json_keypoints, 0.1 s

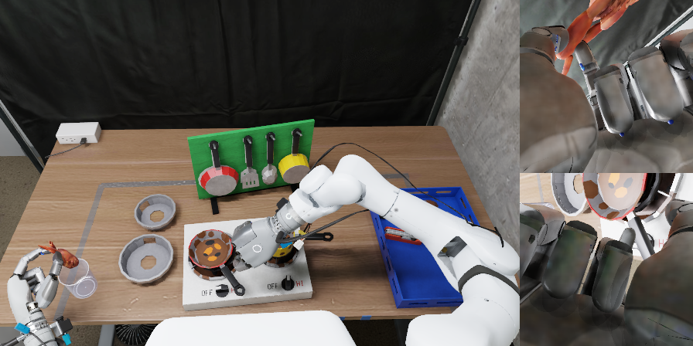R 403 14 158, 56 29 -78, 47 -88 0, 35, tips -64 -141 233, -61 -186 234, -30 -144 134, -9 -147 130, 10 -154 122. L 391 460 211, 91 -42 0, 42 91 -1, 8, tips -55 160 219, -57 178 222, -30 153 127, -9 155 123, 10 161 115. Camera -88 3 1013, 66 -3 -75, -4 -100 0
{"right": {"points": [336.2, -21.3, 251.3, 390.5, 38.0, 158.1, 416.0, -10.5, 158.2], "thumb": [-64.1, -140.6, 233.0], "index": [-60.8, -186.0, 233.7], "middle": [-29.9, -144.4, 133.8], "ring": [-9.0, -146.6, 130.4], "little": [10.0, -153.6, 122.4]}, "left": {"points": [282.0, 510.0, 211.1, 396.9, 472.8, 211.1, 385.3, 447.4, 211.5], "thumb": [-55.2, 159.9, 219.4], "index": [-56.6, 177.8, 221.9], "middle": [-30.0, 153.3, 127.4], "ring": [-9.1, 155.0, 123.5], "little": [10.2, 160.8, 115.3]}}

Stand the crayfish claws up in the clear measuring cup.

{"right": {"points": [336.2, -21.6, 251.5, 390.8, 37.2, 158.4, 415.9, -10.4, 158.6], "index": [-60.8, -186.1, 233.7], "middle": [-29.8, -144.3, 134.0]}, "left": {"points": [282.1, 509.8, 209.1, 395.5, 469.2, 209.3, 386.9, 450.4, 209.6], "thumb": [-55.5, 159.4, 219.7], "ring": [-9.0, 155.0, 123.6]}}
